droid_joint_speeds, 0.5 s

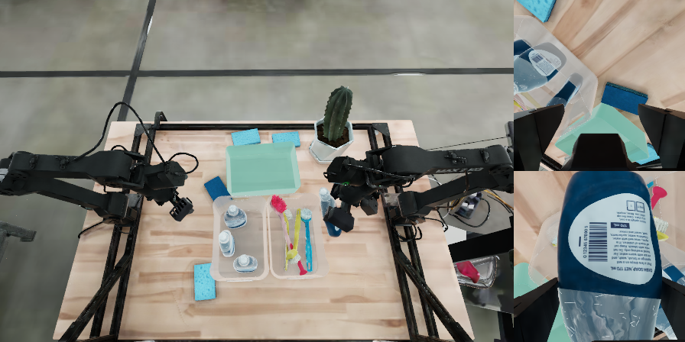R joints 0 71 64 -60 -9 -154, -25 -178 196, -15 39 -91, -89 35 30, 64. L joints 1 62 54 -63 0 -45, 0 231 172, 0 -36 -93, 70 67 -26, 79. Camera -255 13 928, 42 1 -91, 0 -100 -1

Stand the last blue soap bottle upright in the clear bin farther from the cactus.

[0.35, 0.60, 0.37, 0.80, 0.59, -0.03, 0.44, 0.00, 0.00, 0.00, 0.00, 0.00, 0.00, 0.00]
